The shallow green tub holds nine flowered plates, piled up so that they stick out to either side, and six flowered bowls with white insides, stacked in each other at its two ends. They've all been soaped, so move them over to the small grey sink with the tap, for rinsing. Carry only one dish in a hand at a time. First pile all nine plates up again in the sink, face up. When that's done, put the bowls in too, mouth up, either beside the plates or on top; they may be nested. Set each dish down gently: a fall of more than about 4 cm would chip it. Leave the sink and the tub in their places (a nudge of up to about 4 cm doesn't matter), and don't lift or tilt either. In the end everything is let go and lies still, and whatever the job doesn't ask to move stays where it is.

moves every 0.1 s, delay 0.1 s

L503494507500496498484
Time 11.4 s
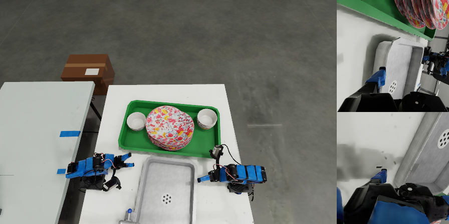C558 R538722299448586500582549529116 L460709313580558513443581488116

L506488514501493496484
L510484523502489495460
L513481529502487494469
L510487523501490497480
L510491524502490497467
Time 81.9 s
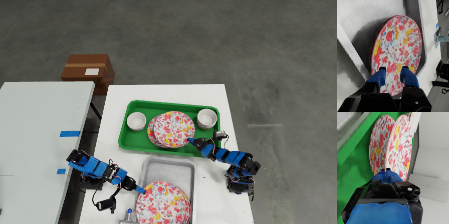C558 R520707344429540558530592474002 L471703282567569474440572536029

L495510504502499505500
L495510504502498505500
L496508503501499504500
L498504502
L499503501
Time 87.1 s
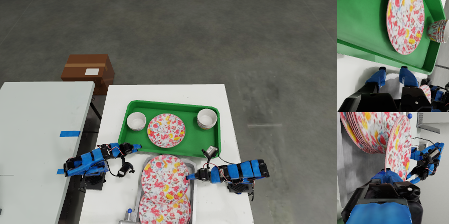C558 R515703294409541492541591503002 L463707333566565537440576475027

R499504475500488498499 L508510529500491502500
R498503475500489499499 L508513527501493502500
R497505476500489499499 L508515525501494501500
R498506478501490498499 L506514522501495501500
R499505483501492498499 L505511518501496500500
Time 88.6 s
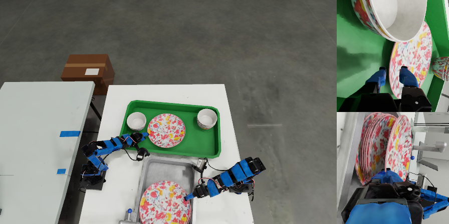C558 R513707274417544466542590515002 L468720352556567549443574464027

R501502498 L501498503
R500501498 L502498502
R500502499 L502498502
L501498502
L501498502
hold
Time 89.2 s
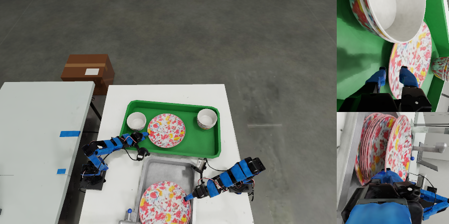C558 R513707274417544466541590515002 L468720353557566549443575465027

hold
hold
hold
R499505498500499499499 L503506501499501502500
R498510497501499497499 L506512502498502504500
R499511498 L506512501498501503500
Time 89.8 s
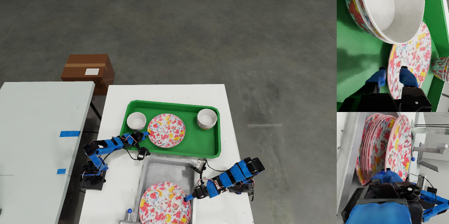C558 R512708274418545466542589516002 L469721354556567549442574465027

R500510499 L505508500
R500513500 L507506501501501498500
R501518501 L511503503503501494500
R503515501501500498514 L512503503503501495488
R504509501501500497513 L511504502501501497488
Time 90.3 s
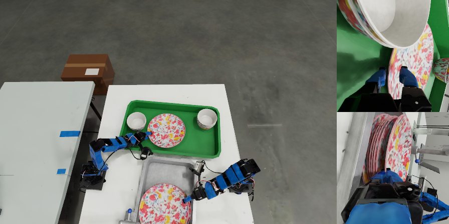C558 R511713273417543465540590515003 L473725356558564550444577468024

R503506502504500491527 L507502500500501498476
R503506502506500485518 L503500498500501499482
R501501501506500485511 L502496498500501499493
R501501500506500486500 L500494497500501499500
R501502501505500486500 L500486497504501494500
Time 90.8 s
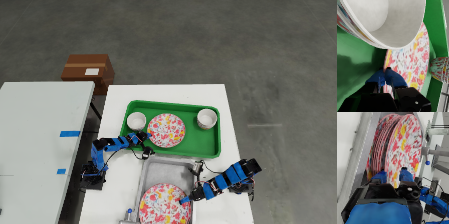C558 R512714273428562469558579522029 L475724357561561551446579470004

R502501501506500485500 L499481496507500491500
R504502502506500484500 L499474496509500488497
R505504502506500484500 L499468497510500486498
R507506503506500484500 L500463498509500488499
R508507504507500483500 L503456500509500488499
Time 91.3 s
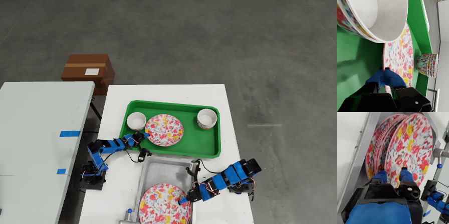C558 R512713273441577474571564528029 L473716355567548556456587478002

R507506503505500488500 L504466501507500491499
R509503504502500494500 L502484499503500495499
R516506507502500494500 L502492499501500497499
R517500507501500497500 L502491500502500496499
R516495506500500498500 L503490500502500496499
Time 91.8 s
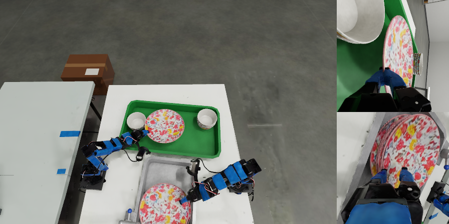C558 R515711274447581477576558529029 L473709355570541559461590483002

R512498505 L503490500502500496499
R511500504501500499500 L502492500502500497499
R512500504501500499500 L501495500
R511500504501500499500 L502496499
R510501504501500498500 L501497500
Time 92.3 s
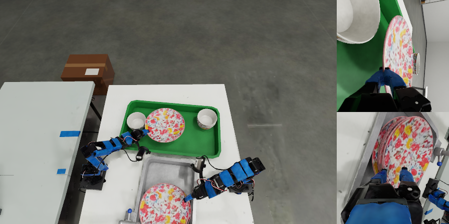C558 R518706275442577474572563528029 L473707355571539559463592484002

R510502504501500498500 L501498500
R510502504501500498500
R509502504501500498500
R508504503501500497500
R507507503502500496500
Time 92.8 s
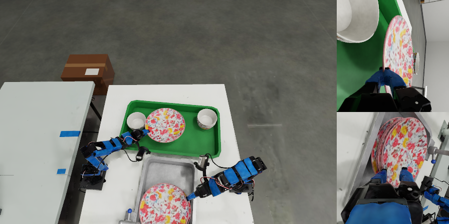C558 R520703276439574473569567527029 L474707355571538559463592484002

R506508502502500495500
R506509502502500495500
R505508503502500495500
R505508503502500495500
R503506502501500497500
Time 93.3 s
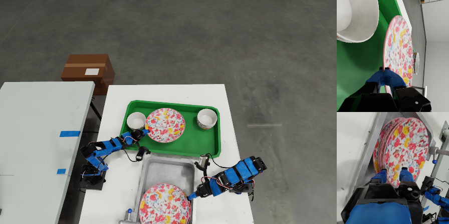C558 R521704276441576474571565528029 L474707355571538559463592484002

R502504501
R501502501
hold
hold
R504497510500505499500 L500498495500501500499
R507493520501509498500 L501495488500503500499
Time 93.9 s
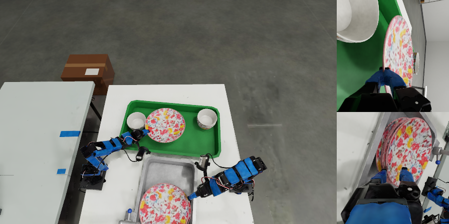C558 R522705277442577474572563528029 L474706355571538559464592485002

R508490529501514498500 L500493479500506501499
R508490534501518497500 L500496473499509503499
R505493525500513499500 L500499480499506502499
R504493524500513500500 L500498477500508501499
R506493528500517498500 L500499468499511503499
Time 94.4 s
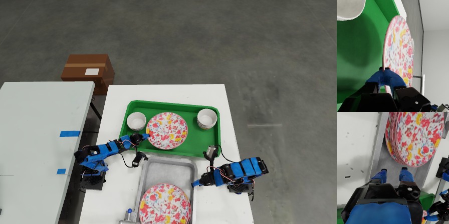C558 R527703290445583489582556512029 L475702345578536551464593490002

R503494521500513499500 L501500474499509503499
R504495521500513499500 L500500475500509502499
R507495527500517497500 L499501469500512503499
R504495519500512499500 L500503476500509503499
R504495519499513499500 L500503477501510502499
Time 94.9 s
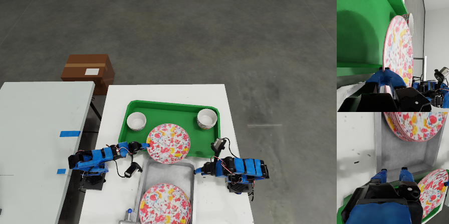C558 R530701301448585502585552492029 L477700330586537534462592497002

R506495526499518497500 L499504470501512503499
R507495531499521496500 L499505463500516504499
R508496530499521496500 L499504464500516503499
R509497530498520496500 L498504465501515503499
R508497531498520495500 L497505466501516503499
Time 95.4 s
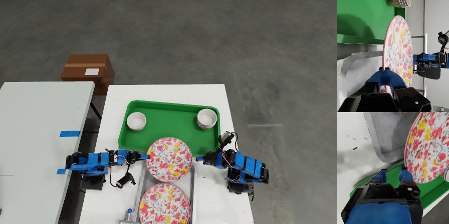C558 R534698315454587516580548465029 L477699314592537513461592507002

R509498532497521495500 L497507466502516503499
R509498533497521496500 L497507467502515504499
R510499534497521496500 L496507467502516504499
R512500536496520496500 L496507466502516503499
R513502536496519496500 L497506468502515502499
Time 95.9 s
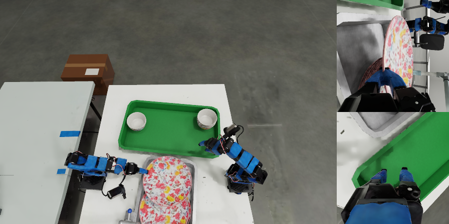C558 R539697331468591526566541437029 L477700297591539489463591518002

R513504537496519497500 L498507468503515503499
R509504525497513498500 L499506479503510502499
R510505525497512498500 L500504482502508500499
R512506532497514498500 L501506481502508501499
R513507530497514498500 L500506480502508502499
